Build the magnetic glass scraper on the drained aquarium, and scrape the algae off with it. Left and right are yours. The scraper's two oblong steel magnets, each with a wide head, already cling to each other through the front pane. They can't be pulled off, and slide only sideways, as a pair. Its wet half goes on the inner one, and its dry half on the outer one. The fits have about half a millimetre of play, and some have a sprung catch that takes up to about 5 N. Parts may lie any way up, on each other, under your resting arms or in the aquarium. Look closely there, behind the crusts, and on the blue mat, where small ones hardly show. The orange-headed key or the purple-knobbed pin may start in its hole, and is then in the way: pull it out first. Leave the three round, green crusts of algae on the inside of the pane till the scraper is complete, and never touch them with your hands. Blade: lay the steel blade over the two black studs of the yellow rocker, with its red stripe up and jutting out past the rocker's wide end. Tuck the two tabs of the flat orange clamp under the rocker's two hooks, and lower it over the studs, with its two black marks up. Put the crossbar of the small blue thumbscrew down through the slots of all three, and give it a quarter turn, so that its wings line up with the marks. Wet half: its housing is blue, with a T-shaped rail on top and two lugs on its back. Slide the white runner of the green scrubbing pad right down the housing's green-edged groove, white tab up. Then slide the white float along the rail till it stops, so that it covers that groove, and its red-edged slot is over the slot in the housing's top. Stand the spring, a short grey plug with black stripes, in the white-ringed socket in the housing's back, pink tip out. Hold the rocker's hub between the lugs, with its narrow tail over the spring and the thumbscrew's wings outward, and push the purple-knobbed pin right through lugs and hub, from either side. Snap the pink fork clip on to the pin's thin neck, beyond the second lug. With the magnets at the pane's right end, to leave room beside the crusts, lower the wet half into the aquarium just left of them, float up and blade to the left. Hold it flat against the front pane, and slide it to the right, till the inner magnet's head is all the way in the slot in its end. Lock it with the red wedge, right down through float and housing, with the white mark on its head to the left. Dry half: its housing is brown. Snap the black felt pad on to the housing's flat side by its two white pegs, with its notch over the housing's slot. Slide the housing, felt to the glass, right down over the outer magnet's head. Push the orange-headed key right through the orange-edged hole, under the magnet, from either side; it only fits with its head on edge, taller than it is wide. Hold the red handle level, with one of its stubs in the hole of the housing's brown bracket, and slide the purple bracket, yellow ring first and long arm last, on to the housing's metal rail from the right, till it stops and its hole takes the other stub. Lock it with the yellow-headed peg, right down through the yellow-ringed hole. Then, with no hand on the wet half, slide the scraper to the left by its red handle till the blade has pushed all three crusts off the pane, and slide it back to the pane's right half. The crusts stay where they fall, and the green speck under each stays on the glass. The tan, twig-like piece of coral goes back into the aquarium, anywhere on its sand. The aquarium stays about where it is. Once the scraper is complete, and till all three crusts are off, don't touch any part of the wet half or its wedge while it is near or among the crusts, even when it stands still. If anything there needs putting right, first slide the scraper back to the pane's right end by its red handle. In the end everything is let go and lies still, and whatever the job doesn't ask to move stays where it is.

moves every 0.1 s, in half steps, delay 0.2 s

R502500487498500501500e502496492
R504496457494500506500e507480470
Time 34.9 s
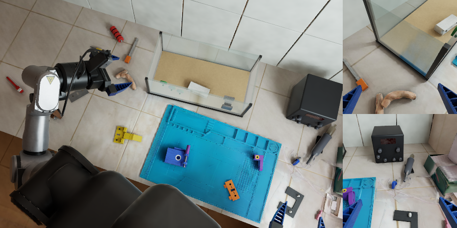C574 R599731241540528587591499458102e510715152 L458737356572559536546498411102e400718271

R509490419487500510500e513458441
R510476390481500511500e520434418
R502454381478496514500e525412407
R490434389476492515500e531392406
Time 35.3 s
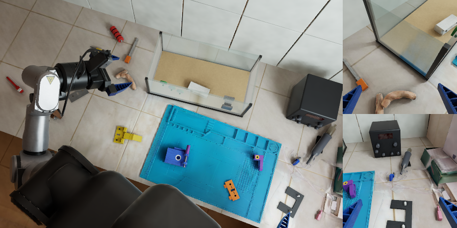C574 R599728227537536585591504459102e512707143 L458737356572559536546498411102e400718271

R480418409474488516500e537376414
R462412439473482517500e543368429
R450414468473478517500e546368448
R443424491475478517500e547378466
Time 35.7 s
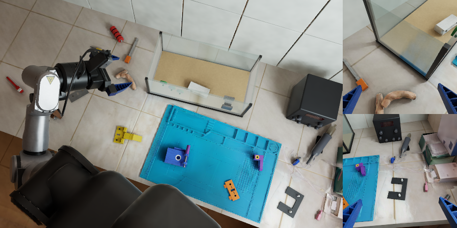C574 R594712209523553581593511466102e519685127 L458737356572559536546498411102e400718271

R441440503478478518500e542398481
R450458507482482513500e535422492
R470476504488488507500e522454498
R487492501495494503500e509482499
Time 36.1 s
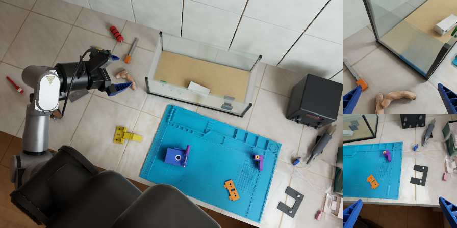C574 R582698209504566575596519478102e527665121 L458737356572559536546498411102e400718271

hold
hold
hold
hold
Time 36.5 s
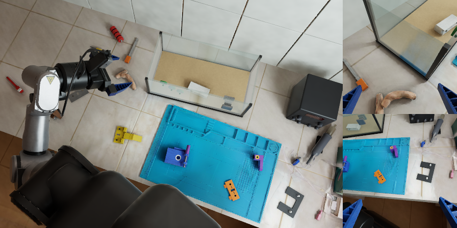C574 R581697210501568573596520480102e529661121 L458737356572560536546498411102e399718270

L496500498e498498497
L483504492498498501500e491496489
L463506485e481490476
L446508477497496502500e472482466
L427510469495492503500e463476455
L414506463496492505500e458466446
L405500455495490508500e454456439
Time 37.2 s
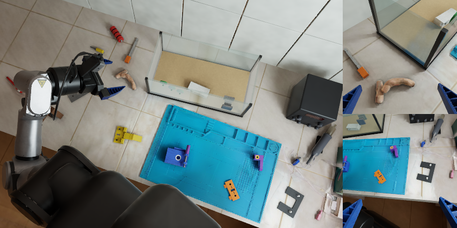C574 R581697210501568573596520480102e529661121 L449738351570561536548497412102e394714263

L396494449495490508500e452446433
L390484443496490509500e453436428
L386474441496488512500e455424427
L390460439497490514500e461412428
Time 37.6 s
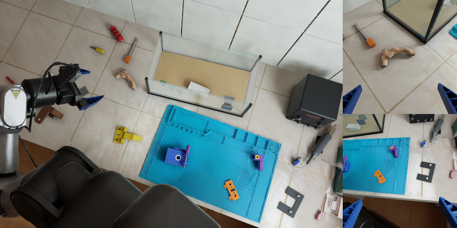C574 R581697210501568573596520480102e529661121 L428737341565565539554496416102e386704250

L395448440498492515500e469402430
L402438440499492517500e475394433
L412428444500492519500e486386436
L425422447501494521500e496380444
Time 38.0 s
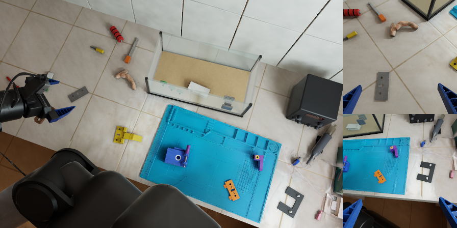C574 R581697210501568573596520480102e529661121 L408726328557571542559501419102e379685236

L439416453499498522500e504378453
L452414459498498520500e513378464
L466414467498500520500e522382470
L478420471498502520500e530388480
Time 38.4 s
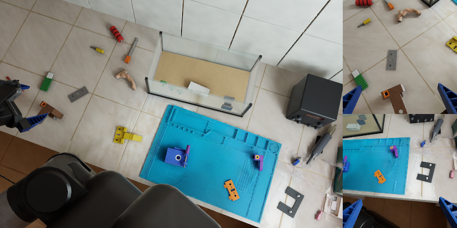C574 R581697210501568573596520480102e529661121 L395709319546577544560509421102e380661226

L489426481498504520500e534394486
L499432487497504518500e536404494
L506440491498504515500e538414500
L511452495497504514500e537426503
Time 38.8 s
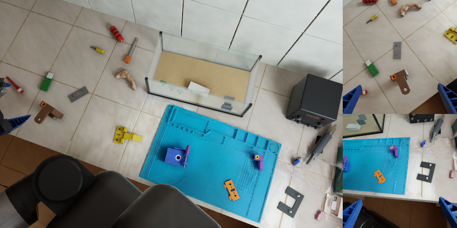C574 R581697210501568573596520480102e529661121 L393693314536583542557516419102e385640223

L512462497497504514500e533438508
L512470500497504511500e529452508
L510480501497504507500e521466508
L505488501e512480504
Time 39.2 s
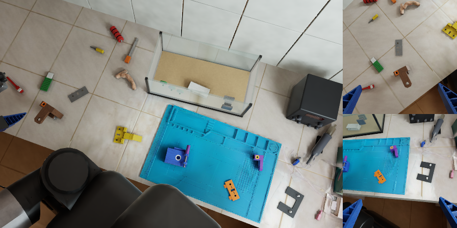C574 R581697210501568573596520480102e529661121 L395684314530587540553519417102e392627223

L503496501e505492501
hold
hold
hold
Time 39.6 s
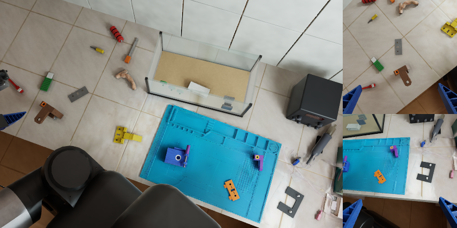C574 R581697210501568573596520480102e529661121 L396683314530587539552519417102e394624224

hold
R500500500500500500494
R500500500500500500494
hold
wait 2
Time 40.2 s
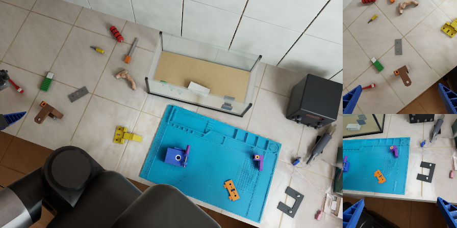C574 R581697210501568573596520480097e529661121 L396683314530587538552519417102e394624224

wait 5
R499502503e500504500
R500506507503496498500e507514500
R500514516505488497500e518528503
R500522526509484495500e529540506
R500528538510480494500e537552510
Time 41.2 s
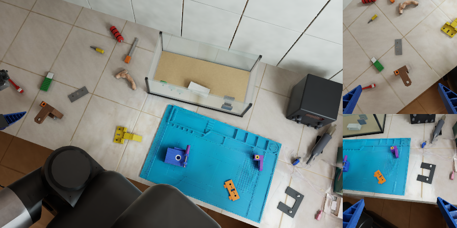C574 R581699211499567574597519484097e531664121 L396683314530587539552519417102e394624224

R497532549512474493500e545560517
R492536559513468490500e555564525
R488540568513464487500e560568533
R481540577514460484500e567568544
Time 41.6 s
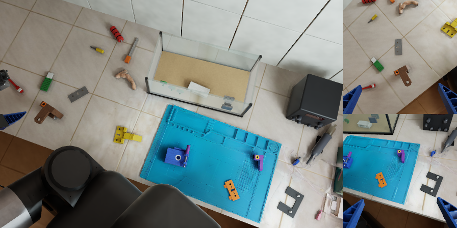C574 R580706220490562578599512503097e540675125 L396683314530587539552519417102e394624224

R475540586513456483500e572564552
R470538589511452479500e577556561
R465538589509450476500e578548570
R463536588507448473500e576540575
